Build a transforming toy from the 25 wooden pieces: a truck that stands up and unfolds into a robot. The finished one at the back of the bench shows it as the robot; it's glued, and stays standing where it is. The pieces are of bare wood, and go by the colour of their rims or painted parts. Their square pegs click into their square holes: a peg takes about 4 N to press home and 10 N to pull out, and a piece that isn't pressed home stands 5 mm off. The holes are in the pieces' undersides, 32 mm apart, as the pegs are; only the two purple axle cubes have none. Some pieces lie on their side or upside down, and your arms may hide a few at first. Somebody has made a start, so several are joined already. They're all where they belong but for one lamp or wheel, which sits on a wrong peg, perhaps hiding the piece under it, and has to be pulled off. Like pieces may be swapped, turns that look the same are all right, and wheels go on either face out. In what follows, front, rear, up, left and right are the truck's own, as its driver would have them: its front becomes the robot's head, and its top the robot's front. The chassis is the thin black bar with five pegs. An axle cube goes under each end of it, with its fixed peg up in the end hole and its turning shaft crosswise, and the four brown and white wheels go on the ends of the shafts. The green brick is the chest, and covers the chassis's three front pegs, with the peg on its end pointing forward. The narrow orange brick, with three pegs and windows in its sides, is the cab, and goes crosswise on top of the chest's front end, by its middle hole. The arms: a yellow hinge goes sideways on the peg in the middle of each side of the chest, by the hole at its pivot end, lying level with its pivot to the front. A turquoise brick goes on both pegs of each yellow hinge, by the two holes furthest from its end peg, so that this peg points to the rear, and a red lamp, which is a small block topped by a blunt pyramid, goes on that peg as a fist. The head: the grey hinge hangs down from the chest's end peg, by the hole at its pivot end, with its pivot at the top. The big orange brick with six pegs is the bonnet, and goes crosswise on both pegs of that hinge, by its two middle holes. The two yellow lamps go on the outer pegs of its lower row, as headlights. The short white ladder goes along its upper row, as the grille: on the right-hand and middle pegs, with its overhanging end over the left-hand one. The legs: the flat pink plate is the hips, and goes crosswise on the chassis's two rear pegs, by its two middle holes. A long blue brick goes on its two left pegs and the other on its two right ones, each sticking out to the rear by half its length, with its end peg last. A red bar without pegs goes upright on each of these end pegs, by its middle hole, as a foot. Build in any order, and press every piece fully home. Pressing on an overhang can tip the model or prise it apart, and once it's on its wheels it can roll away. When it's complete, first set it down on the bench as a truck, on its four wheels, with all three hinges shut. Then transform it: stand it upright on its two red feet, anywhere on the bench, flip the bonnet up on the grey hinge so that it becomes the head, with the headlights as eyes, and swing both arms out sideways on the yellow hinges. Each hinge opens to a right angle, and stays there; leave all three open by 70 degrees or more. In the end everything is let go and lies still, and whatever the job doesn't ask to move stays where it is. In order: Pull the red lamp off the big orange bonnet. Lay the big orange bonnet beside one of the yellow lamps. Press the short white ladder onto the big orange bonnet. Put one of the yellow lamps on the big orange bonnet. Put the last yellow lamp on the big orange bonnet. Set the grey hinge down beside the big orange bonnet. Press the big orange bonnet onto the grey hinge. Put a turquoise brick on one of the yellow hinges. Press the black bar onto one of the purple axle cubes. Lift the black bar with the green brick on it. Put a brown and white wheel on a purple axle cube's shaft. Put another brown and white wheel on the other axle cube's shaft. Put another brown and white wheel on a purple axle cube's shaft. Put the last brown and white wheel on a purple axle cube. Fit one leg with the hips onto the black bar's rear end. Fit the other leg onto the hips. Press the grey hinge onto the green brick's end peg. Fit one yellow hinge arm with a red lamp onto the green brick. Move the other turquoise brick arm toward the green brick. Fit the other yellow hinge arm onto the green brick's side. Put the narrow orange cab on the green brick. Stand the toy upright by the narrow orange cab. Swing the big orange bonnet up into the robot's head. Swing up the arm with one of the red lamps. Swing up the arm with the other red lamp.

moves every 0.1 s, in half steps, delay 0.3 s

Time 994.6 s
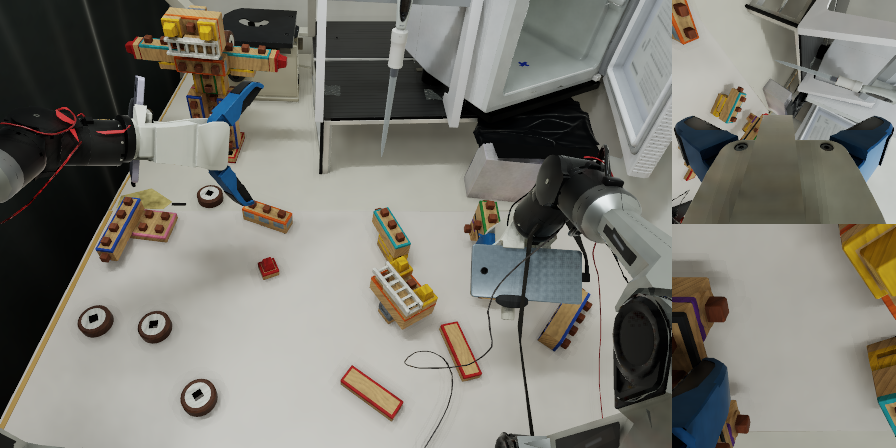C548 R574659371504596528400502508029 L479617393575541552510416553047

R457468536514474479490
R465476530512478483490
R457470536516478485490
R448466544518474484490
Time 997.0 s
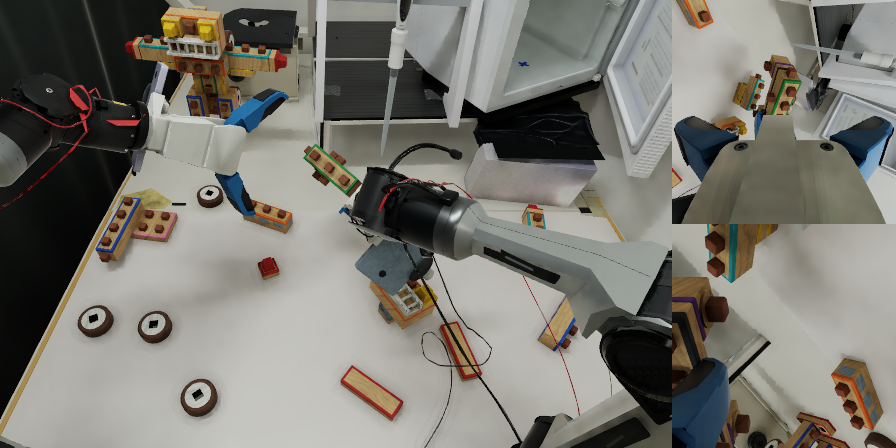C548 R517636386506570571439559447029 L485615383572555542530420552047

R455486497513486494490 L495508481497500515500
R460488498512490496490 L497508490497500512500
R465492497510490497490 L498508494499500511500
R469496496509492495490 L498508494497500510500
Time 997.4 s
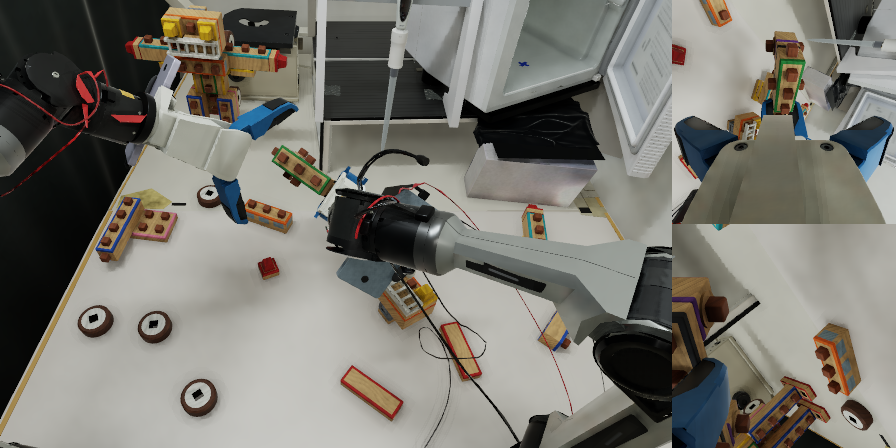C548 R507633385501564577447565446029 L485615377566564539541426553047

R474494500508492497490 L499510496499500508500
R476496499508494497490 L499512496498498507500
R476498499508494497490 L499512496498498507500
R474496500508494497490 L499510498498498507500
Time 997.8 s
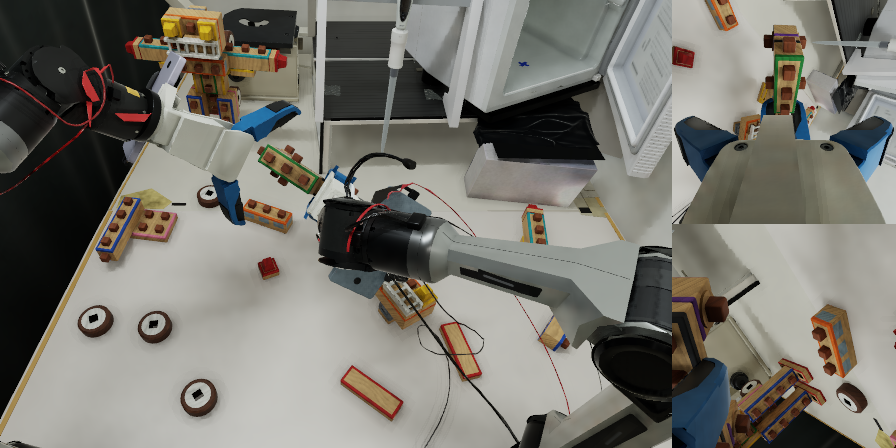C548 R502631384498561579450568446029 L485615377562568539545428553047

R480498500506494495490 L499506498499500506500
R487500503505496496490
R492498503 L498504501
R492498503 L499506498
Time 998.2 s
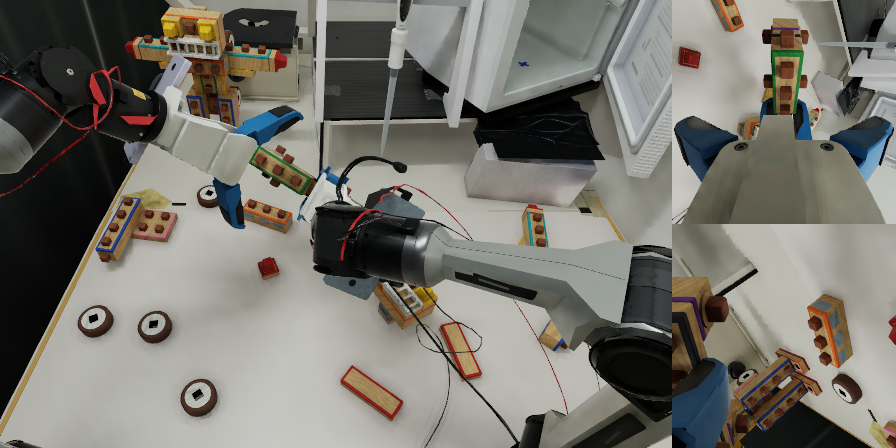C548 R499631383496560580452569446029 L485616376560570539547430554047

R492498503 L499506498
R492498503 L500506500
R494500502 L500506500
R497500502 L500504500
